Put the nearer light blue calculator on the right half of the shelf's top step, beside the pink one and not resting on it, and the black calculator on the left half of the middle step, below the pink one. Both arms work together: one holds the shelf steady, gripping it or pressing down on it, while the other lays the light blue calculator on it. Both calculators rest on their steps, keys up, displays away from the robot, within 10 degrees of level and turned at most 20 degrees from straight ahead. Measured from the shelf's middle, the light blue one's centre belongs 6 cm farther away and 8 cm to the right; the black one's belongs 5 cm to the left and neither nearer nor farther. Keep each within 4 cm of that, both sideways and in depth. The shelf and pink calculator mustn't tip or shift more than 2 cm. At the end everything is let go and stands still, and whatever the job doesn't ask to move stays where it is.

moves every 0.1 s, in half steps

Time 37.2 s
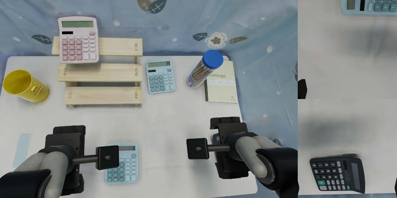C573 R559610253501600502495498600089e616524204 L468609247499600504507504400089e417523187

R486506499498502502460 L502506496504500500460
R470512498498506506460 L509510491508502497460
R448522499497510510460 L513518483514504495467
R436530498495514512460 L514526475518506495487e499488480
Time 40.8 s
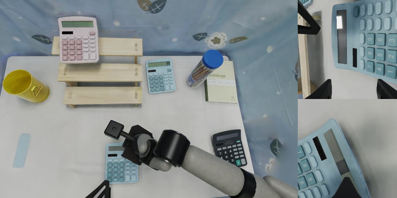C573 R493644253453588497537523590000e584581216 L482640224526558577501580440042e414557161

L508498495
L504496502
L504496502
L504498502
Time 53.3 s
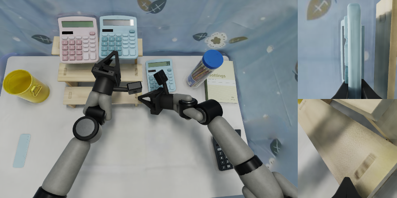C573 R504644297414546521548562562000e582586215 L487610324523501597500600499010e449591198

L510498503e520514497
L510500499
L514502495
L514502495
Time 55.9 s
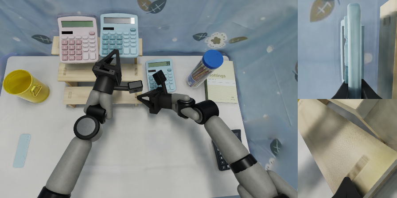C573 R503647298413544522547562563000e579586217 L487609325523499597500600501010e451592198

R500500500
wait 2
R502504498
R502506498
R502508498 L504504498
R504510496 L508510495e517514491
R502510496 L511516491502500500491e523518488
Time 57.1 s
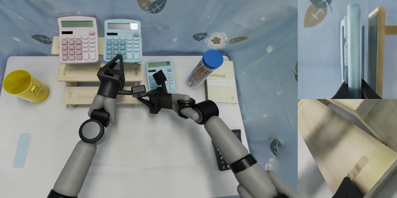C573 R503647298413543522547562564000e579586217 L490612323524498597500600502010e455595196

R504508496 L500508498510502499491e524512498
R502508496 L500512500508502501491e528514498
R502508496 L496510500
R502506496 L502508500506502498491
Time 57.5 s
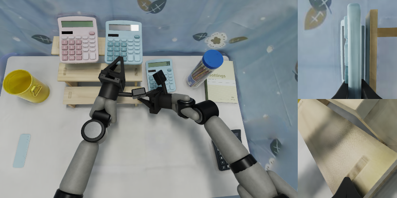C573 R503647298413543522547562564000e579586217 L491614322525494597499600506010e459597196

R504508498 L498504500
R502506498 L494502502e510504501
R502508498 L492498505500498500540
R502506498 L496500502500498500540
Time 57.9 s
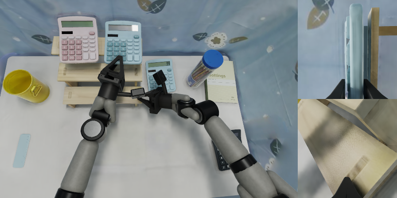C573 R503647298412543522546562564000e579586217 L490614323526492596499600508017e460597196

R504506498 L500500500500500500533
R504506498 L498504498500500500512
R502506498 L496504500
R502506498 L498504500
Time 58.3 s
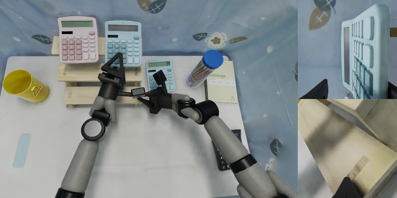C573 R503647298412543522546562564000e580586216 L490614323526492596499600509049e460597196

R502506498
R504506498
R504506498
R502506498
R502506498
R502506498
R504506498
R504506498
R502506498
R502504498
R512502493 L501502488500500500510
R521498489 L500504476500500500510
R537492482499504492500 L503502450494500500506
R547488479501508486500 L501502432488500501500
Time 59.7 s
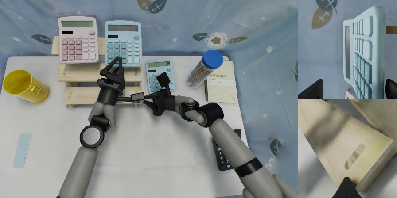C573 R506647296414545523548561563000e583586214 L490614318525492596499600508058e458599191

R535488484501506490500 L506506443490500499500e492520434
R533490486503508484500 L507512459492504499492e499514454
R539484487506514474500 L510506467492506501492
R541478487508518467500 L525498454488516503487
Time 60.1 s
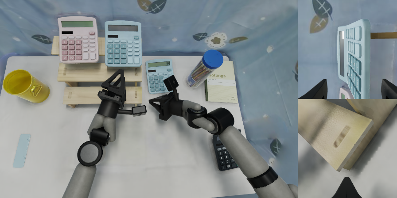C573 R516645294425557533564550559000e591586208 L492615308529500596499600501048e456602180

R543482485506518468500 L534506444482522503492
R543484483506518468500 L549516447478526503500
R545482485506518468500 L561526454474528504500
R555482480504518472500 L564520466476530504500
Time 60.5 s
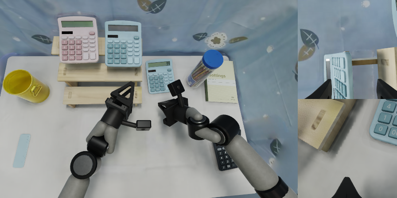C573 R525643290445571545581531550000e596587203 L502619298545515588495599486042e450600175

R567484478500516474500 L560514474478528503500
R551492483499510480500 L539506485486518503500
R547492483499508484500e508512473 L533502488490514501500
R555488478497508486500e508516463 L537506485488518501500
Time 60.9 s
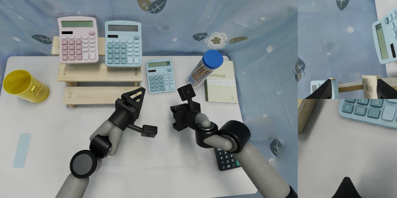C573 R537642287460578548588520542000e599587198 L510621295556525579490597476042e447598177

R564490474497510484500 L545510481484520503500e484482525
R539496477497506490500 L526504492490512503500e485486519
R541494479497506488500 L523506490490512503500
R553490476497508486500e489526461 L531512488486516503500
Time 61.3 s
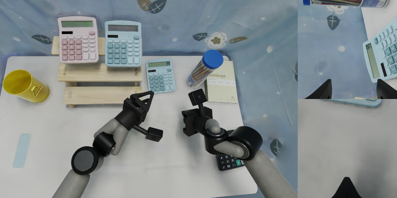C573 R548642282471583548592511536000e601589191 L516623292563532570486594470042e445596181

R566488474497510484500e481536451 L543510483484520501500
R535496478495506492500 L529506490490512501500
R527494478496504494500 L527504486492510501500
R547490479497506488500 L536508476488514501500
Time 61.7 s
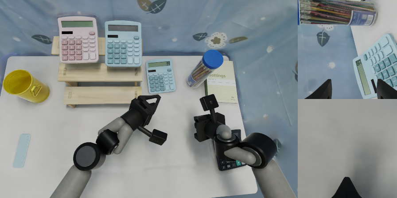C573 R559642278481587546595504530000e599594184 L522626289569539561481591464042e445595183

R565484478499510484500e484520465 L544512469486516501500
R535494480497506490500e478520473 L529506482492510501500
R531494482497506492500 L528506474494508500500
R543490479497506490500 L535510460492508501500
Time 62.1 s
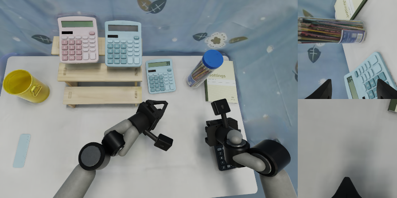C573 R568642274491589545597497525000e597596179 L527628285572543555478589460042e446595184

R565486476497508484500 L545514447492510501500
R539490481497504490500e485512481 L530508464496506500500e494496494
R539490483497506488500e481514481 L524512462496504502500e491496493
R543490479497508490500 L529512452496504502500
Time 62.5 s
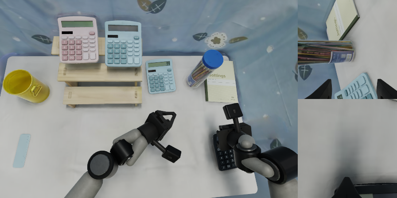C573 R580642269502590543597488520000e595598175 L534631276574546549475587457042e446595183

R563488476497510486500 L538510443496506500500
R543490485499506488500 L529510458494506500500
R539494481499504488500 L523516458494504502500
R550496475499506486500e496502474 L531512452496504502500
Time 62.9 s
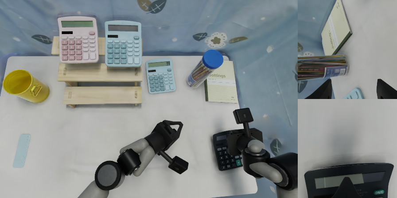C573 R589642265511591541597482514000e596598172 L540633268576547546473586456042e446596180

R568500467497508482500e498502470 L544514435494508500500
R529500480498504494500 L527512456494506500500
R520508477498502496500 L518508469496502500500
R534514468499504492500 L526508462496504500500
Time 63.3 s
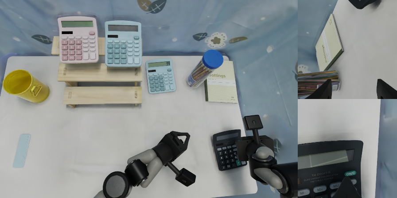C573 R602644258524590537595471509000e596598166 L547635258577549541471584455042e447597176

R545522459499506488500 L536512445494506500500e502500494
R522514474500502494500 L526510462e498498498
R521510481500502494500 L509504483
R525508482502502494500 L502502496
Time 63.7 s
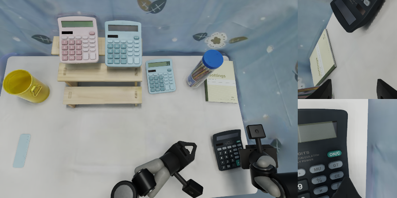C573 R608648252529589535594467506000e596597159 L551637251578550538469583453042e448597175

R529510480501502492500 L505502490500502500500
R521512481498502494500 L507502487
R517508487e489504487 L507502487
R518500495502502496500e489504489 L507500489
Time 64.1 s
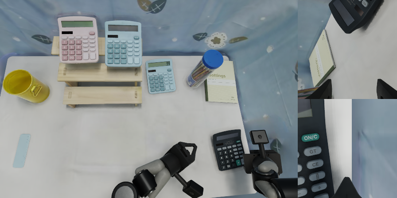C573 R614651247535588533592462505000e595596156 L552638250578550537469583453042e448597175

R506502496 L505498492
R502502498 L504496496
R504498500502500498500 L504496496
R502500500 L504496496
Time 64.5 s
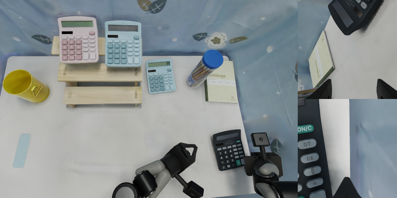C573 R615652245535588532592462504000e595596154 L552638249578550537469583453042e448598174

R504498500 L504498496
R506500500502500498500
R504498502
R502496504
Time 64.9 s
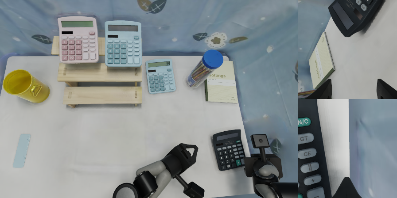C573 R615653244535588532592462504000e594596153 L553638249578550537469583453042e448598174

R500494506
R501492508e492506503
R501492510
R493496509
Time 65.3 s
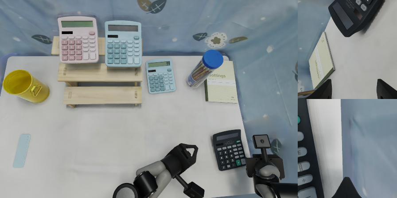C573 R617653244537587532592460504000e594596153 L553638249578550537469583453042e448598174

R492496507
R498496504
R498496504
hold
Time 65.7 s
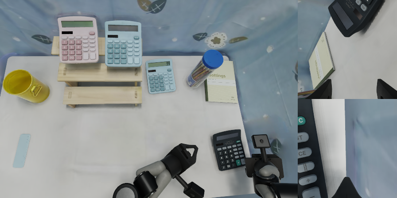C573 R616653244536588532592461504000e594596153 L553638249578550537469583453042e448597174

hold
hold
hold
hold
R502514502
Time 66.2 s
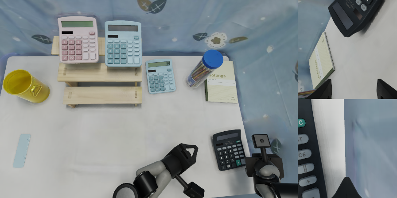C573 R616653245536587533592461504000e594597153 L553638249578550537469583453042e448597174

R504530502
R504540498
R504538496
R489522489500504504500
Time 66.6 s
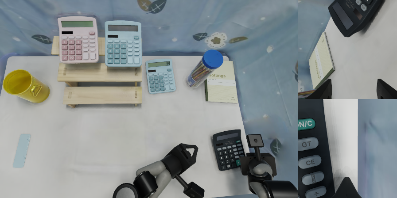C573 R615659245534588533593462504000e592597153 L553638249578550537469583453042e448597174

R479508481501506510500
R468502474499506520500
R462502468500508528500
R458506469498508532500
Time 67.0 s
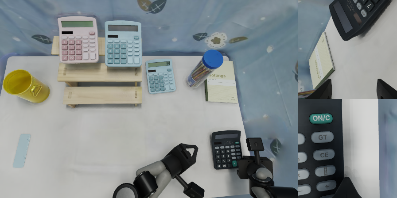C573 R609659242523592533597476500000e589598150 L553638249578550537469583453042e448597174

R454508469498508532500
R450508471498508534500
R448510471496508536500
R446510476496508536500
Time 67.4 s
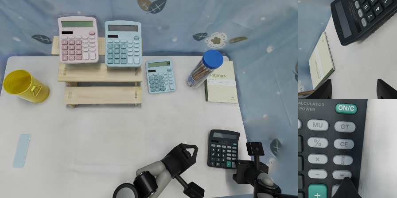C573 R600659238503594533600498495000e584600147 L553638249578550537469583453042e448597174

R447506482496508536500
R449506485498508534500
R457506489498508530500
R481492491497506516500e504498498
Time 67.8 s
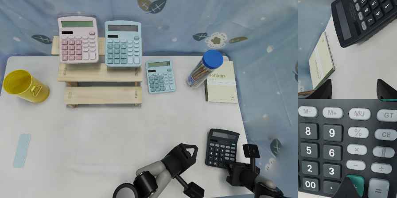C573 R589658237483593534597521492000e581601147 L553638249578550537469583453042e448598174

R501482490e516492497
R520470499498498496500 L506500500
R517460511498494498500 L512504499
R507462540502486500500 L524506496
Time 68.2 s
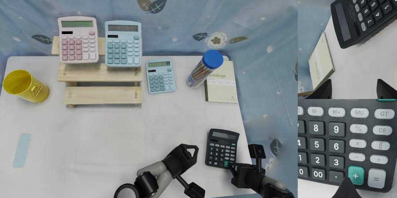C573 R590653238481593532597522493000e585600149 L554638249578550537469583454042e449598174

R502470566506480504500 L532508494
R502480566504480504500 L534506494
R506488562502484502500 L530506496
R502490558502484504500e564470554 L526506498
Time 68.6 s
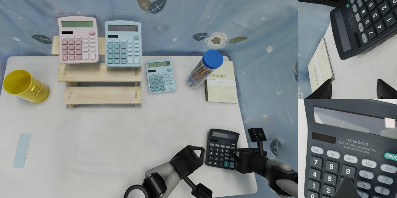C573 R589648250473591532596527506000e595597159 L559640248578550537469583454042e453600175

R501492552502488504500e561466546 L522506499
R515496539502492496500 L520506497
R512496531502492498500 L514504499
R508500524 L512502499
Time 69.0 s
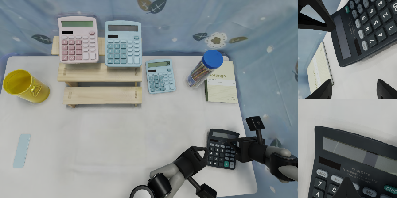C573 R589647258470590531595527513000e603592167 L563641247578550537469583453042e456601175

R505502520500496500500 L508502499
R503504516e523480516 L506502500
R509504513e525478514 L506502498
R513504511500498496500 L506502500
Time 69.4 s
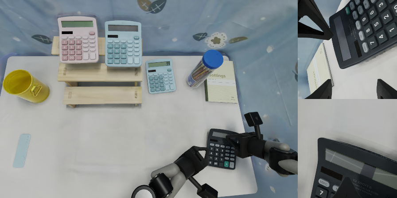C573 R588647261468590531594529516000e606589170 L563641247578550537469583453042e457601175

R511504511 L506502500
R509504511 L506502500
R505504512500498500500 L506500500
R507504508 L504500500
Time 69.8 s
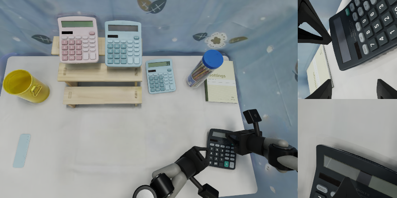C573 R588647263467589530594529518000e608588172 L564641247578550537469583453042e457601175

R508502503
R508502501
R508504499
R508504499
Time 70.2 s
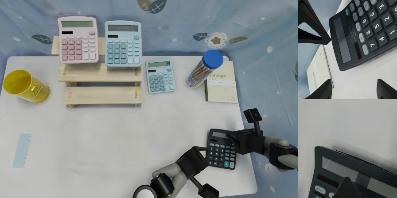C573 R589647264467590530594528518000e608588172 L564641247578550537469583453042e457601175

R504502500
hold
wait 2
R518504475500508494500
R537506451499516488500
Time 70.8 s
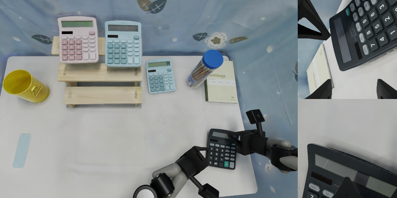C573 R593647262472590532596525514000e608588170 L564641247578550537469583453042e457601175

R529508456499514490500
R519512451497512492500
R532506446499516488500e486504445
R544506437499518486500e484502439
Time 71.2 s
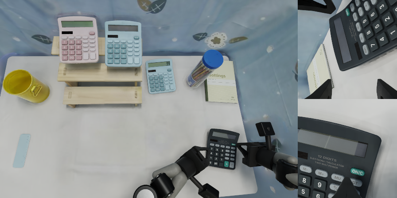C573 R599649252482592534598518504000e604590160 L564641247578550537469583453042e457601175

R523510454497510492500
R523516460499512490500
R531522456499516486500
R525520460499514490500
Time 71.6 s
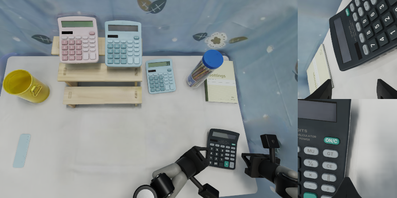C573 R604652245490593534599512497000e601591153 L564641247578550537469583453042e457601175

R510528473500508494500
R507534487502506494500
R503538492500504496500
R501536490
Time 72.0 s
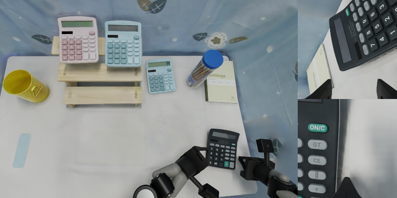C573 R605659241493593535599510493000e599592150 L564641247578550537469583453042e457601175

R494516496e478516497
R482504499e470520498
R464500494499502508500
R456494495499500510500
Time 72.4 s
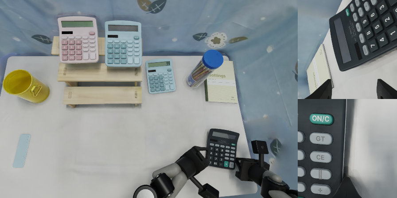C573 R602661240493594534599510491000e595594149 L564641247578550537469583453042e457601175

R459496491499502510500
R455498491499502510500
R455498491497502510500
R455498493497500510500
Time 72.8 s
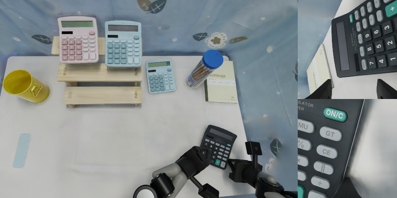C573 R594661239486593533598518490000e591596148 L564641247578550537469583453042e457601175

R460496499499500508500
R466496500498500506500e472516504
R482484501e476514504
R494472500
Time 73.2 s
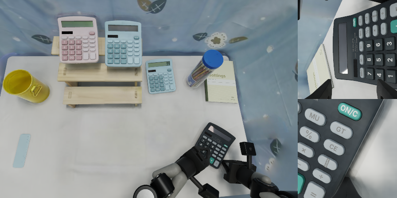C573 R589660238483593531597521490000e588599149 L564641247578550537469583453042e457601175

R502456506
R503446512502496502500
R499454540504488504500 L498500500
R496468562504480506500 L496500502
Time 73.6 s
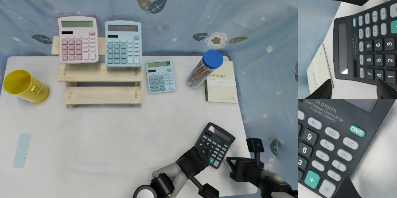C573 R589652243480592533597523496000e590598152 L564641247578550537469583453042e457601175

R496476562504480504500 L494500502500500502500
R500482558504482504500 L492498505
R496486556504484504500e558468554 L492498507
R501490550502486502500e555466550 L492498507
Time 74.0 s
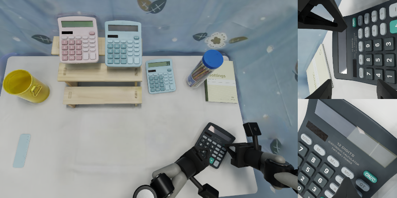C573 R587649254472591531596527508000e600594163 L564642247578550537469583453042e457601175

R507488544502490498500 L492498507
R504492534502492500500 L490496507
R498496526502494502500 L491496509
R501498520502496502500e526478522 L493494509
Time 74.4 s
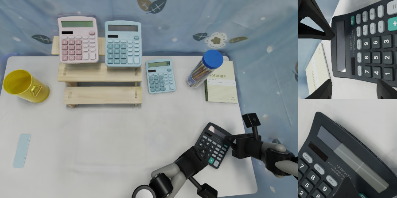C573 R587648261469590531595528514000e606590170 L563642247578551537468583453042e457601175

R501500518502496502500e525476518 L495494508
R505500514 L494496506
R503498514 L494494506
R501498514500498498500 L494496506
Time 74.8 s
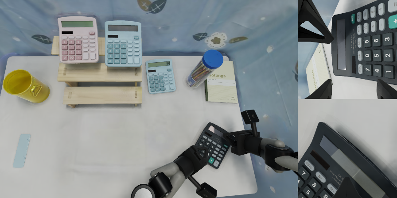C573 R587649263468590531594529516000e608588172 L563642248578551537468583453042e457601175

R503500514e513484515 L496496504
R505500514502498500500e515482515 L496498502
R507498508
R502498502
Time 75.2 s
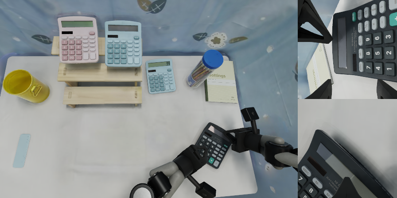C573 R587649265468590531594528517000e611585174 L562641248578551537469583453042e456601175

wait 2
R500504500
R500508500
R500508500
R502508502
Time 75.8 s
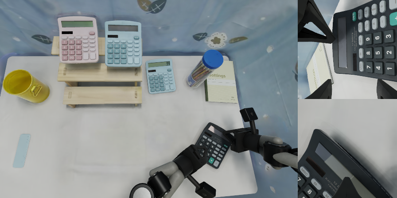C573 R587650265468589531594528517000e611585175 L562641248578550537469583453042e456601175

R504508504
R504510504
R502508504
R502508504
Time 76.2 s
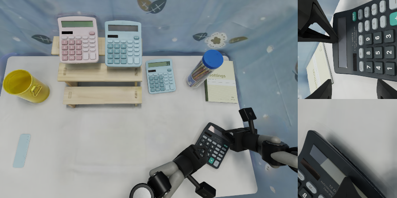C573 R588652265468589531594528517000e611585175 L562641248578550537469583453042e456601175

R502508506
R504508506
R502506504
R502508504
